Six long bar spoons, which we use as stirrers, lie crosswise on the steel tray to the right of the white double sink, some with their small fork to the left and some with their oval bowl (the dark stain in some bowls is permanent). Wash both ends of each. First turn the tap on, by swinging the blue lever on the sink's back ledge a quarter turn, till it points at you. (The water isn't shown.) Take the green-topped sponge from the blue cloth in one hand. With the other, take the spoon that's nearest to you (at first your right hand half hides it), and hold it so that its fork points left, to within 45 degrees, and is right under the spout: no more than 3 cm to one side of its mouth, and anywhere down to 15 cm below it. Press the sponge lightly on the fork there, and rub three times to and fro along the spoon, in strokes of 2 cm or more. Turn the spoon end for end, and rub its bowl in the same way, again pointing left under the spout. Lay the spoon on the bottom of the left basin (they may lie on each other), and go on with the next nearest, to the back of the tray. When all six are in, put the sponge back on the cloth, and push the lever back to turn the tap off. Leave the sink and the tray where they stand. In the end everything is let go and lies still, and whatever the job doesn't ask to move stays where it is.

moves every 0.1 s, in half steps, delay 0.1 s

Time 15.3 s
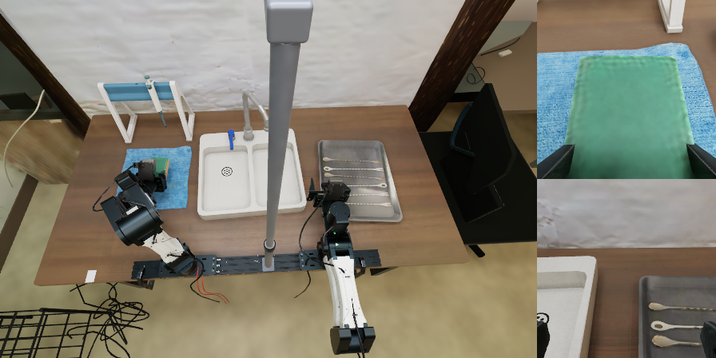C562 R549703362499514599600499501095 L384723380501550587600501499057

R564492511456560506489 L544378462489516483490
R582490510449574511487 L590406469487518481490
R590496505449580515492 L625428476487520481490
R590506497449584521488 L657460488489518483490
R587514488449582525492 L662478498489514485490
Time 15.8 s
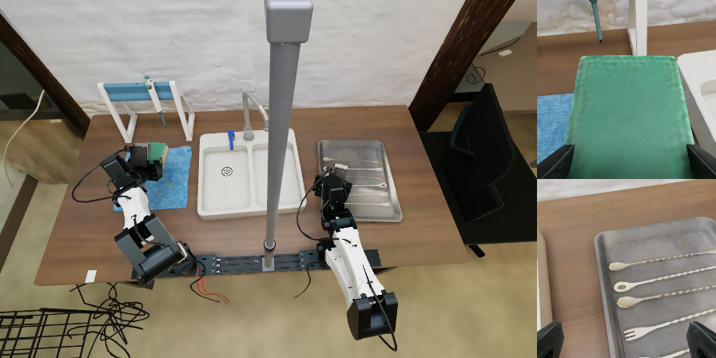C562 R558705366527548584595499470076 L396698378511550586599498489057

R585520480450584534488 L652492502493504488490
R577524474452582538491 L640506503493498490490
R568528465456580544488 L632514507493494490490
R556534463457578548492 L625506514496492492490
R546542456459576556488 L621496520502490494490
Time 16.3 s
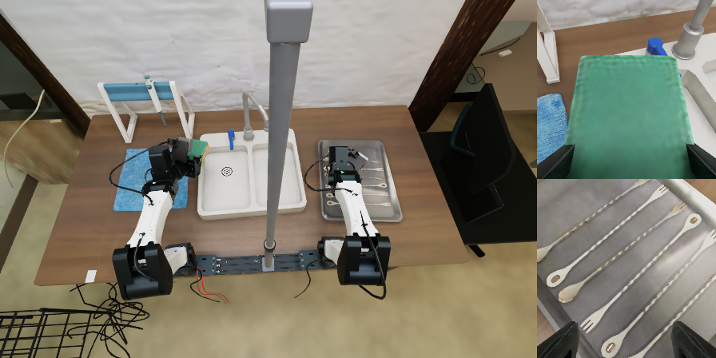C562 R574709367546578542569499427057 L432697380527554580596492473057

R536546454463574560492 L621494524504488494490
R531554449469572564488 L621490530504488494490
R525558449475572567491 L620476536508488494490
R527572449481566565489 L622464542512488493490
R526582453487562563493 L622466540514490491490
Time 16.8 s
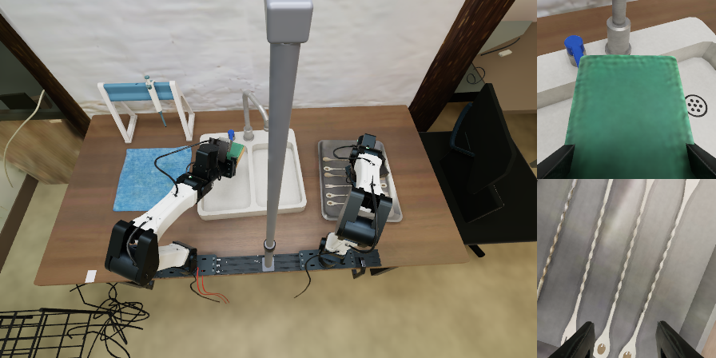C562 R586720362525596507526500403039 L463700382532557575594491467057

R524584459494544548495 L602488533512488491490
R522582469498528534500 L581508528510488491490
R507554484501512520500 L539502524510486493490
R498530492499504512500 L513486521510486493490
R494508498500498506500 L499466520512488491490
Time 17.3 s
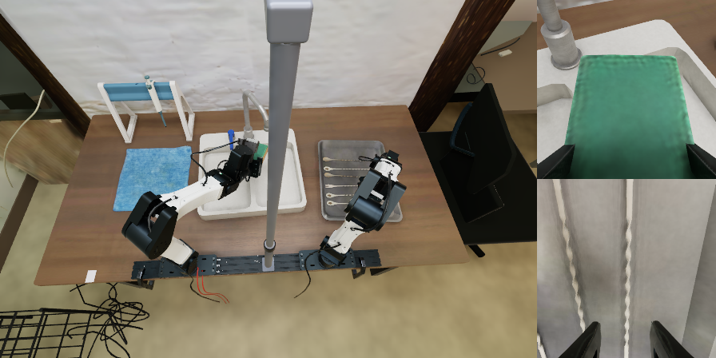C562 R593736356502600500500500400033 L483705385532557575594491467057

R492502494498498506500 L499464518512492491490
R491502488494498506500 L499468514510494493490
R491502486494498506500 L499472512508494494490
R491502486494498506500 L499474510508494494490
R491502486494500506500 L499474510508494494490
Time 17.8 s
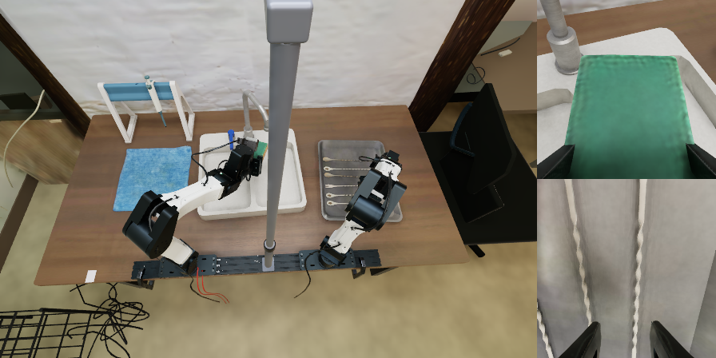C562 R593736357502600503500503400033 L483704386531555577595490469057

R491502486494500506500 L499476510508496494490
R491502484492500506500 L499474510508496496490
R491502484492500506500 L499476510508496496490
R491502484492500506500 L499476510508496496490
R491502484492500506500 L500476508508496496490
R491502484492500506500 L500476508508496496490
R491502486494500506500 L499476510508496496490
R495502488494500504500 L500476508508496496490
R496500492 L500476508508496496490
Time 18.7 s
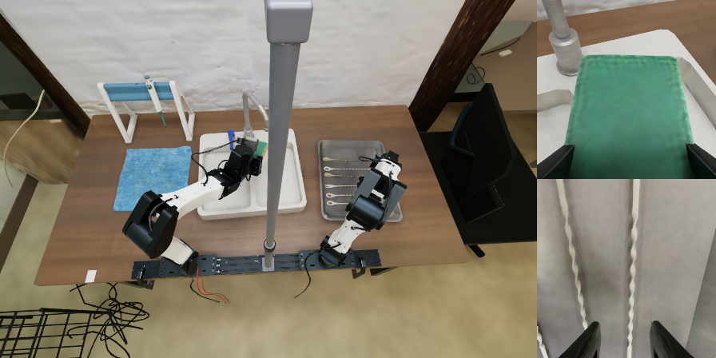C562 R592736356500600501500501400033 L483704386531555578595490470057

R498500494 L500476508508496496490
R498500496 L500476508506496496490
L502476508506496496490
L502478508506498496490
L502482506506498496490
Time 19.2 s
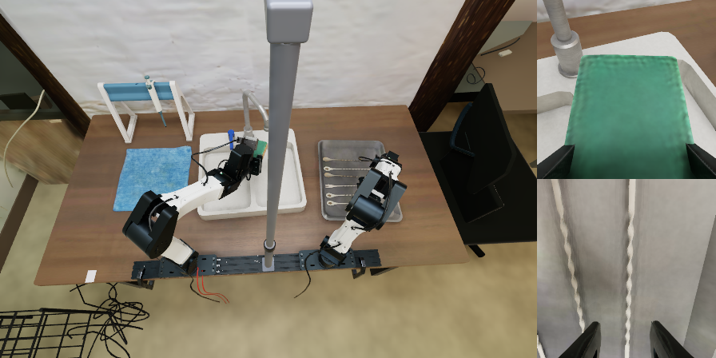C562 R592736356500600500500500400033 L483703386531554578595490470057

L500484506504498496490
L500484504504498496490
L500486504504498496490
L500484504504498496490
L500484504504498496490
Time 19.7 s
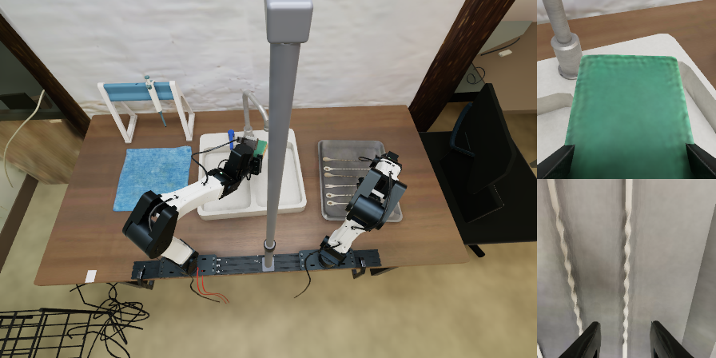C562 R591737355499600499500499400033 L483703386531554578595490470057

L500484504504498496490
R502514502 L500486504504498496490
R502528504 L500484504504498496490
R502536504502502498495 L500486504504498496490
R502536504502502498495 L500486504
R500532502502502498495 L500486504
R502530506 L500486504
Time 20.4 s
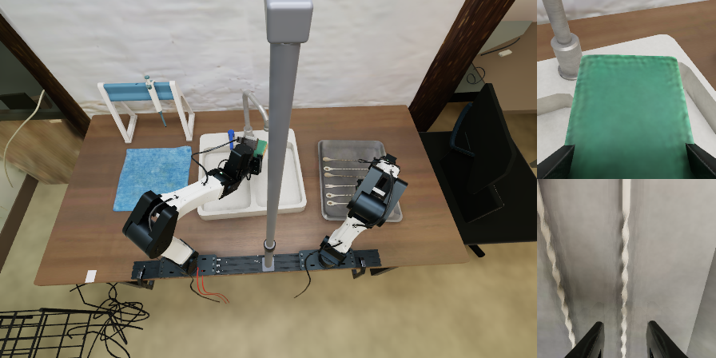C562 R591741355499600498500498400028 L483703387531554579595490470057

R502530504 L500486504
R500532502 L500486504
R500532502502502498495 L500486504
R500532502502500498495 L500486504
R500524504502502498492 L500488504
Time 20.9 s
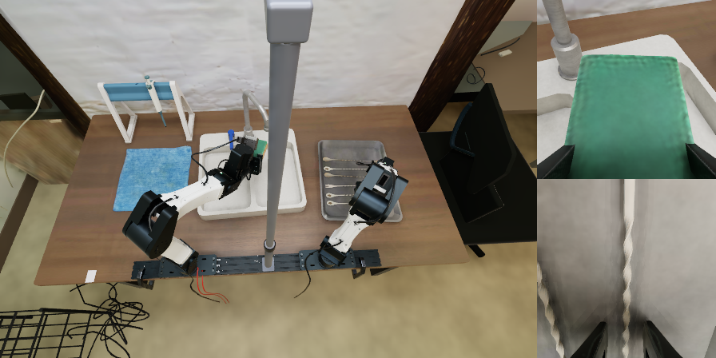C562 R591746355499600498500498400023 L483703387531553579595489470057

R500524502502502498494 L500488504
R500524498500502498481 L500490502
R500524496500502498483 L498492502
R498522494 L498492500
R498522494 L498494500
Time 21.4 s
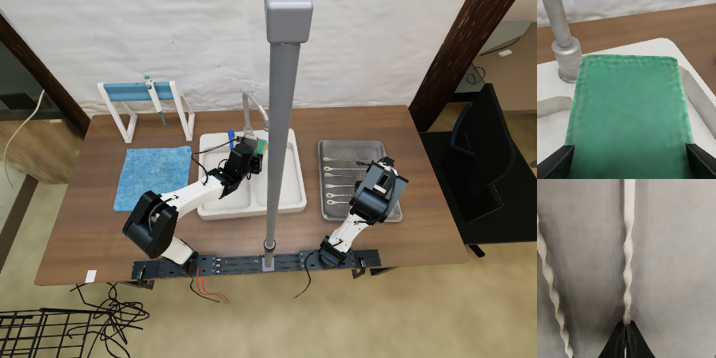C562 R592746356499600500500500400005 L483702387531553579595489470057

R496522492 L498494500
R496522492 L498494500
R496504492 L498494500
R496486492 L498494500
R492448496498496498497 L498494500
R486408497498492498497 L498494500
R464372508500470496497 L498494500
R439354517502450496497 L500496500
R409374523500416498497
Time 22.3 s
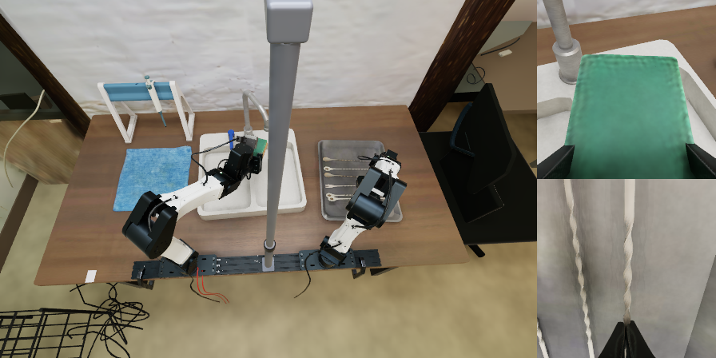C562 R590734358500600501507501400004 L483702387531552580595489471057

R395400525494392500497
R396434527492376502497
R404450533494368500497
R412466540496364500497
R416478546496360500497
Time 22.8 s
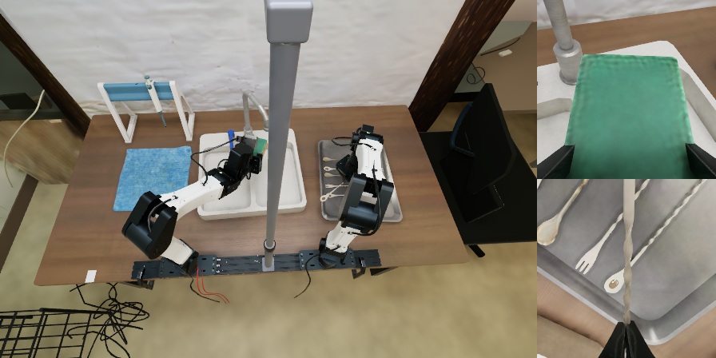C562 R570717368500600501570501429004 L483701387531552580595489471057

R417484552498358500497
R419482554498358500497
R419480556500356500497
R419480556502356500497
R419482554500354500497
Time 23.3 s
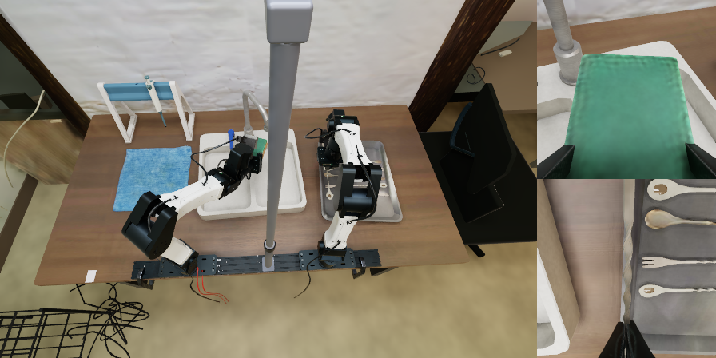C562 R552713380499600500600501510004 L483701387531552580595489471057

R419482552500354500497
R417482552500354500497
R417482550498354500497
R415482548498352500497
R415484548496352500497
